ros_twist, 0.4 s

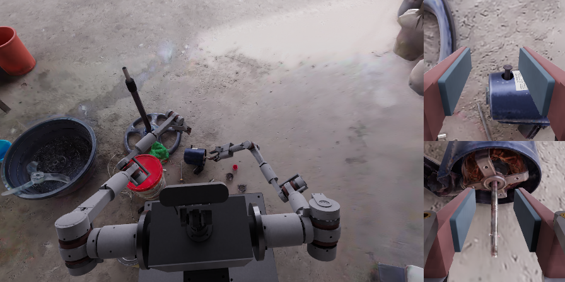R 598 -47 100, 20 66 -72, 97 -23 6, 35. L 723 108 204, 24 -15 -96, -25 -96 9, 42. Camera -132 -42 1502, 51 -1 -86, -6 -100 -2

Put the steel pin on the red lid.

right_twist: {linear: {x: -0.003, y: -0.008, z: 0.011}, angular: {x: 0.00, y: 0.00, z: 0.00}}
right_gripper: {position: 0.036}
left_twist: {linear: {x: 0.031, y: 0.019, z: 0.046}, angular: {x: 0.00, y: 0.00, z: 0.00}}
left_gripper: {position: 0.044}
